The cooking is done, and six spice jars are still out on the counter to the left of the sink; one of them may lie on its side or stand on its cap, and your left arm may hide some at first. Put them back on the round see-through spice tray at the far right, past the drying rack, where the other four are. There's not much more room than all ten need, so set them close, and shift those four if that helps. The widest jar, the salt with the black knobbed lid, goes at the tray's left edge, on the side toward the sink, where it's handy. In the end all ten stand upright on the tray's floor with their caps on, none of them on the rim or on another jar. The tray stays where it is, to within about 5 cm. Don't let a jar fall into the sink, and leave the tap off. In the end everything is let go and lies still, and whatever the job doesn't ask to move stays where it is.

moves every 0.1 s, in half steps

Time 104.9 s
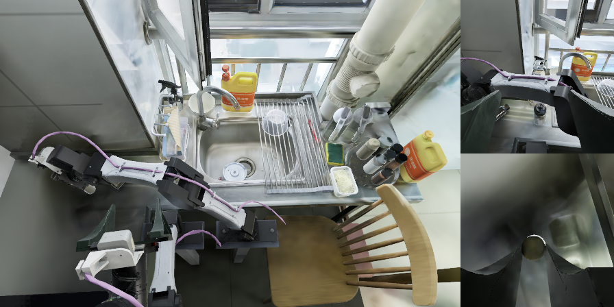C561 R376706335424563518523500597029 L459627292486481597599500514087

R508452499501500508490
R506466499
R504492499
R502510500
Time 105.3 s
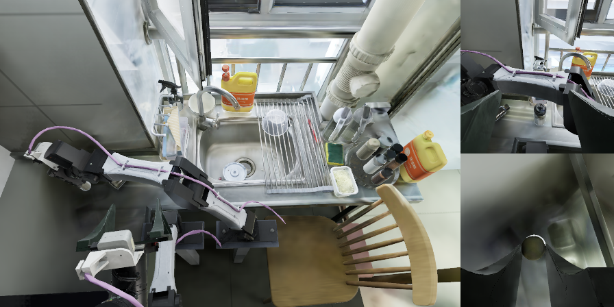C561 R376698335421559518523500597029 L459627292486481597599500514087

R500516500
R500516500
R500516498
R500516498
R500516500
R500516500
R500514500
R500514498
R516508503501504496490 L500500500500500500483
R534504506501508496490 L500498500500500500483
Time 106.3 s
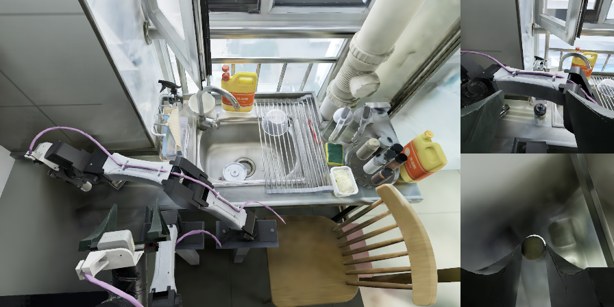C561 R377701335423561518522500597029 L459627292486481597599500514075

R558492514500514498490 L500500500500500500491
R574458519501520504490
R579424527504524513490
R581412536506528515490
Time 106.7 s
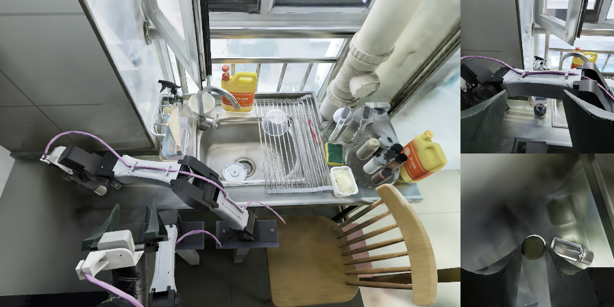C561 R389702334426564520527500596029 L459627292486481597599500514070

R584426543504530513490
R586444543505530509490
R586456543503530507490
R586458541503530505490
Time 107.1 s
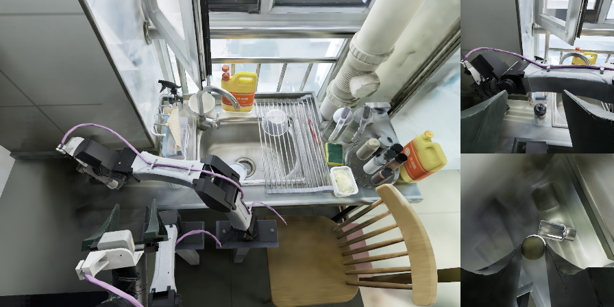C561 R402695337427563529537501593029 L459627292486481597599500514070

R589454539503530507490
R593454538505530505490
R591458536503530505490
R591462538503532505490
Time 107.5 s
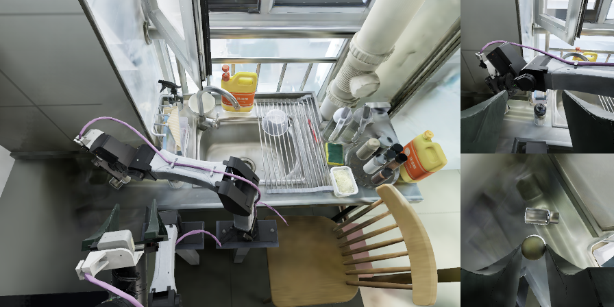C561 R415689340430562537547501588029 L459627292486481597599500514070

R593466538504532503490
R595470538504532503490
R595470538504532503490
R595474536504532503490
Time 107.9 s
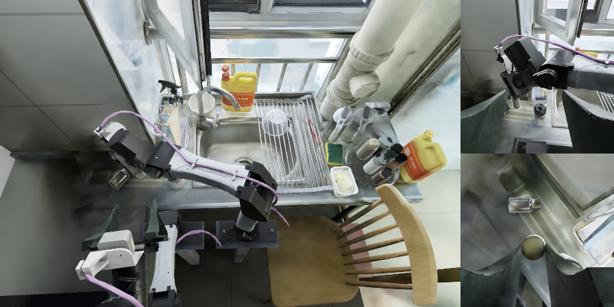C561 R429685344435562545557500582029 L459627292486481597599500514070

R593476536504532503490
R595480536504532503490
R597482537504534503490
R596484534504534503490
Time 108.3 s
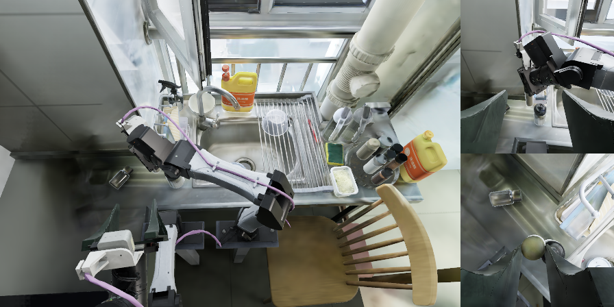C561 R444682348441561553567501574029 L459627292486481597599500514070

R596486534504534503490
R596490534504534501490
R596492534504534501490
R596494534504534501490
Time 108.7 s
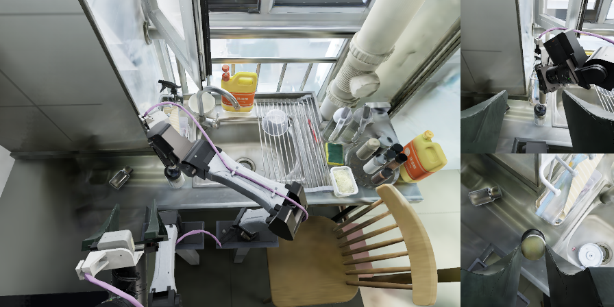C561 R458680351449561561577501564029 L459627292486481597599500514070

R598496535504534501490
R596498532504534499490
R596500530502534498490
R596502530502534498490
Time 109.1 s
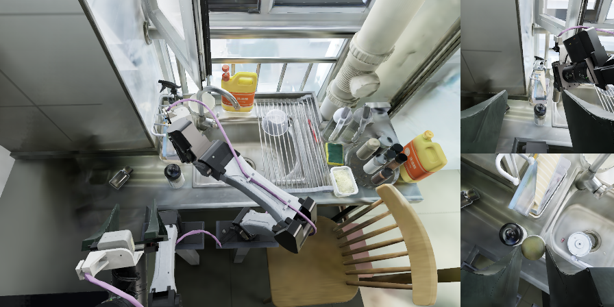C561 R472680355458561568586501552029 L459627292486481597599500514070

R594504530502532498490
R595504528502530498490
R593506524502530498490
R590506521502526498490
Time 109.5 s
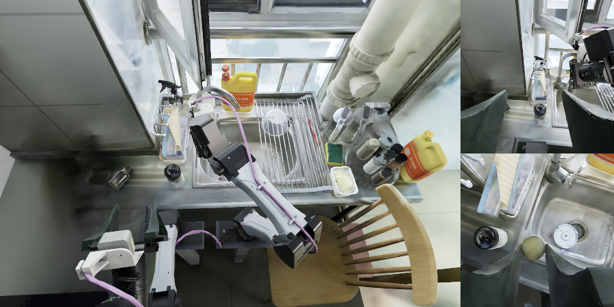C561 R488679360471559575594501535029 L459627292486481597599500514070

R588506519500524498490
R588506517501522496490
R585508514499520496490
R583508510499520496490 L498500510495500503500
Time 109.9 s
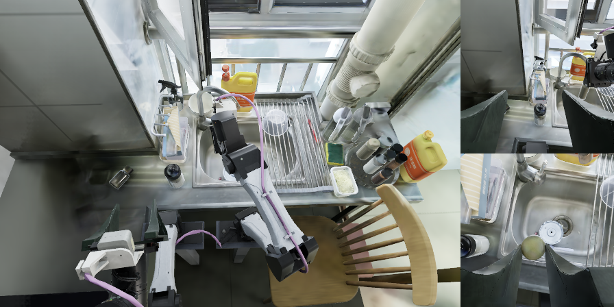C561 R503679363483559579598501520029 L459627292486481597599500514070

R583508510498520498490 L497500518493498505500
R582508508498520498490 L498500526491496507500
R582506506498520498490 L495502542486496510500
R583506502498518498490 L493502556480494513500
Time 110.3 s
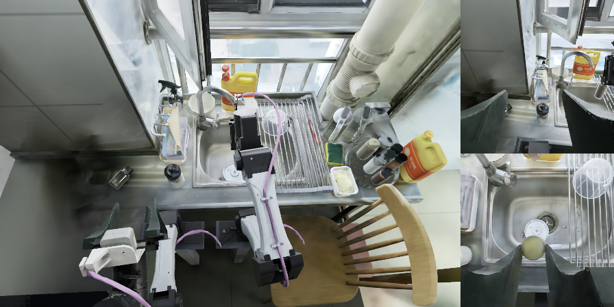C561 R518679365496559581600501504029 L459628293485483597599503515070

R579506501498518498490 L493502564477494514500
R579506499498516498490 L492504574475494518500
R580506497498516498490 L489508579472496520500
R580506497498516498490 L487510579472496522500
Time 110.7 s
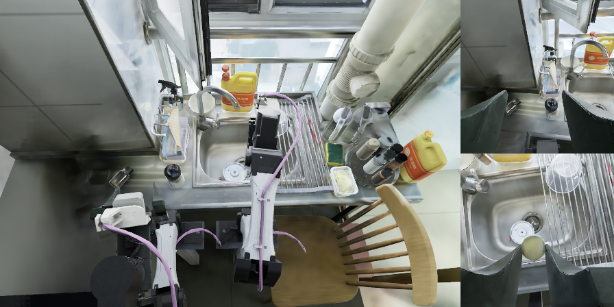C561 R533679365508559580599501489029 L457629304482495598597513519070

R578504497498516498490 L482512580472496522500
R577502499498516500490 L480514580470496521500
R577498499498516498490 L479516578470498521500
R579492499500516498490 L475520577470500521500
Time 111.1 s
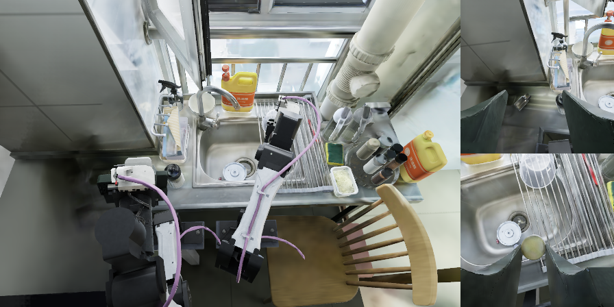C561 R547682363518562576597501476029 L454632315478508597595525519070

R583484500505516497490 L473524577470500521500
R583474500507516495490 L471524574470500519500
R585468502509516493490 L467528574470502519500
R587466502509516493490 L463532573469504517500
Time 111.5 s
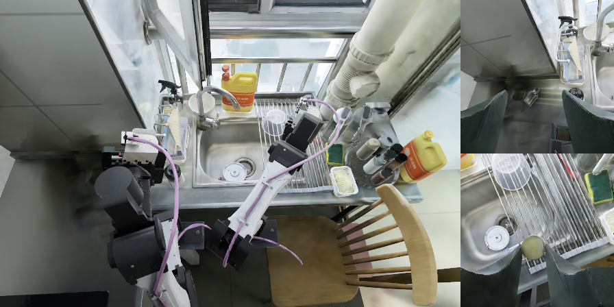C561 R561682362527563573593501464029 L449636326475522594592536516070

R587468501507518493490 L462536569469504517500
R587470501505518495490 L457538564471504517500
R589470499505520493490 L455542559471504515500
R591470499507520493490 L456542555471508515500
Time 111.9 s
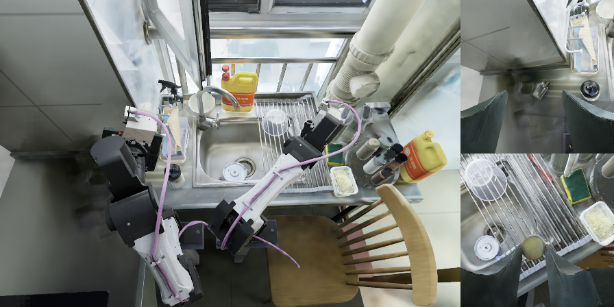C561 R575682360536563569588501452029 L441643335471536589589544511070

R592470497507520493490 L458544554471512513500
R594470498505520493490 L460546554474516512500
R594470498505522493490 L457548548474512510500
R596472496505522493490 L454550543476512510500
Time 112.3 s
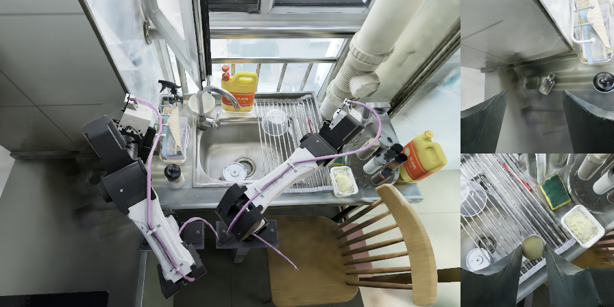C561 R589681360544563564582502442029 L434651343473548583587549500070

R599472492505524493490 L453552541476512508500
R599472490503526494490 L453554537477512506500
R601474489503528494490 L454558533477514504500
R604476487503530492490 L453560529477514504500
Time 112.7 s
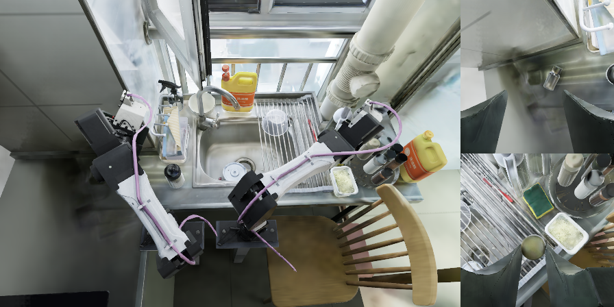C561 R603680359551562560575502434029 L426661348475559576586550490070

R604478485503530492490 L453560527477514504500
R604480483503530494490 L454560523479516503500
R606482483503530494490 L454564519482516501500
R604482483503530492490 L455564517482516499500
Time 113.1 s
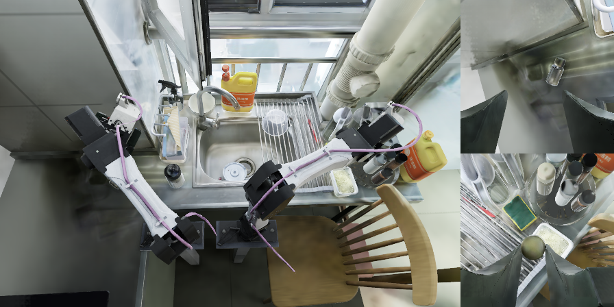C561 R617681358557562553567502425029 L417672351479570569586547479070

R604486483501530492490 L459566513484516497500
R605490481501530494490 L460566509484518497500
R605492479501530494490 L463564506486518498500
R605498477501530494490 L463568504489518496500
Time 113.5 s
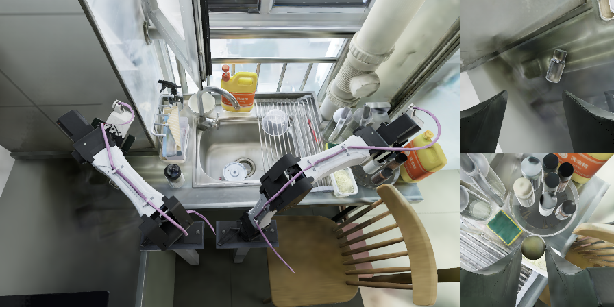C561 R632682356563563545558501418029 L410684352484577562586542470070

R603502479503528492490 L465572500489518494500
R601504479503528492490 L468572499489518492500
R572498482501522494490 L468572497491518490500
R545490485501516494490 L471576493493518491500
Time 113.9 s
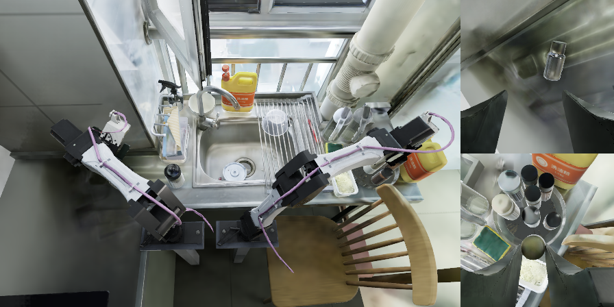C561 R643686355567563539550501413029 L404696350492583556586535461070

R528478489501510492490 L473572491495518491500
R524474490502508490490 L479574490496518489500
R522478490501508492490 L482574489498518488500
R520480489501508492490 L486570487500516488500
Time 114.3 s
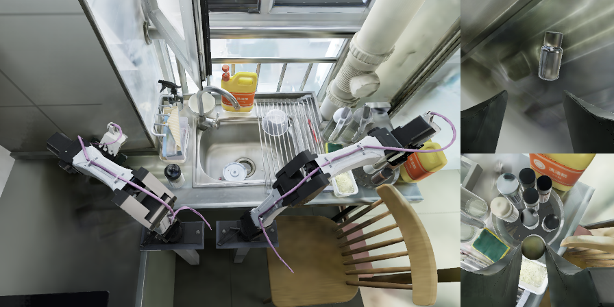C561 R644685355568562539549501413029 L399709347500586551585527455070

R520484489501508494490 L491548492503514492500
R513494492501506496490 L495538495505512493500
R507500497 L497534495505512493500
L499536496503510492500
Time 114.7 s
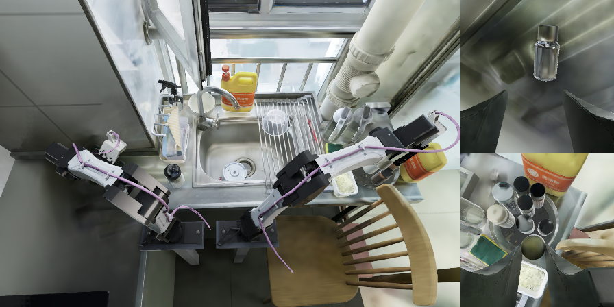C561 R646683354571560537546500411029 L398715345506586550584523450070

R500506500 L499534496503508492500
R498506500 L498526498505506493500
R498504502 L500524498505506493500
R498504500 L500522500505506495500
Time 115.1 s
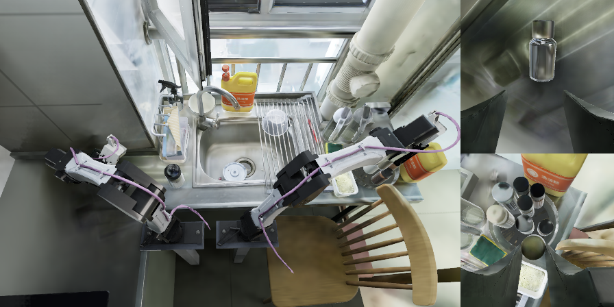C561 R646683354571560537546500411029 L397719343509586550583521448070

R498504500 L500520500505504495500
R498504500 L500520498505504493500
R498504502 L502518498505504493500
R498504500 L502514502505502495500
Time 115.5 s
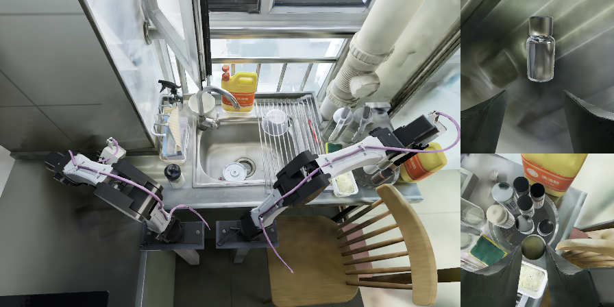C561 R646683354571560537546500411029 L397722343511586549582520447070

R498504500 L503508505505502495500
R498504500 L503506505505500495500
R498504502 L503506505505500495500
R498504500 L503504505505500495500
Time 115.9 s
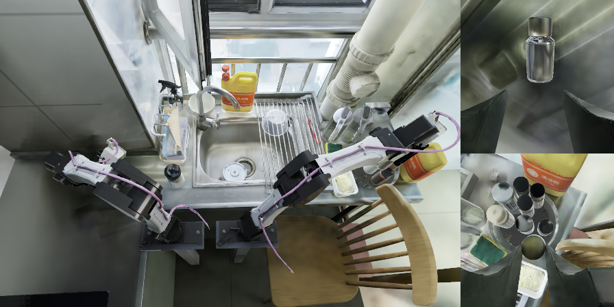C561 R646683354571560537546500411029 L397722343511586550582520447070

R498504500 L504504503
R498504500 L502502502
R498504500
R498504502
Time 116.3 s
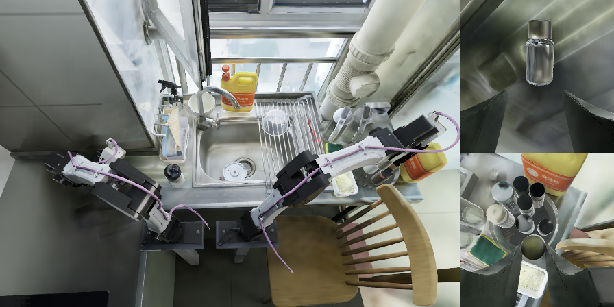C561 R646683354571560536546500411029 L397722343513585551583520447070

hold
hold
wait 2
R498514498
R495528495
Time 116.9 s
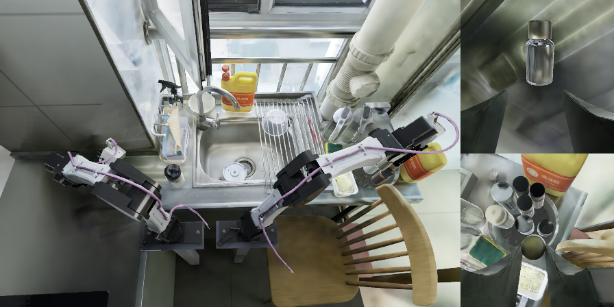C561 R647686354571560537546500411029 L397722343513585551583520447070

R487538494
R483530491
R485526491
R485528491503500494490
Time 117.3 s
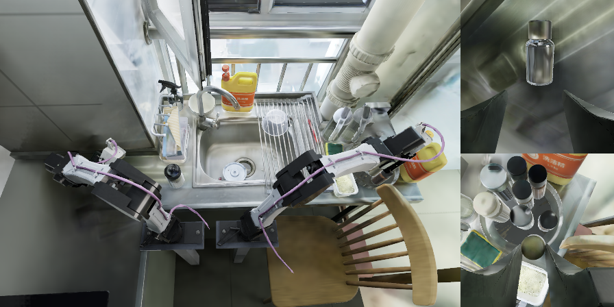C561 R645698353569563536546500411029 L397722343513585551583520447070

R489532494503500494490
R493540495
R497536495 L502510502
R498532498 L501522506500502502500
